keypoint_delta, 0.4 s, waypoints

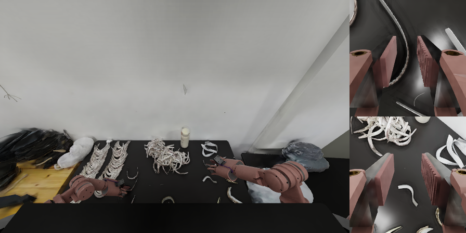R 190 606 310, -25 80 55, 77 -18 61, 29. L -294 851 262, 37 91 19, 55 -5 -84, 22. Base. Camera 884, 0 66 75, 100 0 0

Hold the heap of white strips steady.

R500500500496501496504500502 L491477496504499497499500504 B500500500
